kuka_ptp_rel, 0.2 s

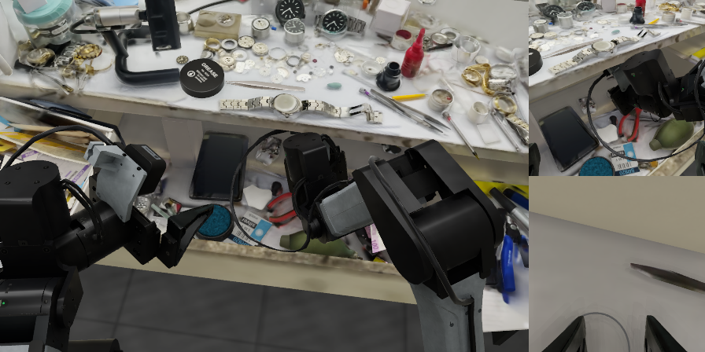R joints 33 124 57 35 30 2, 467 -22 19, 89 -2 -46, 10 -97 24, 38. L joints 11 25 33 -31 43 17, 214 154 241, 78 -55 -29, -57 -82 0, 98. Camera -121 0 779, 56 7 -82, 14 -99 1

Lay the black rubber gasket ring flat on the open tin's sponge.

R: PTP_REL {A1 0.29, A2 0.09, A3 0.43, A4 -0.43, A5 1.18, A6 -2.41}
R: GRIP(33.5)
L: GRIP(98.0)
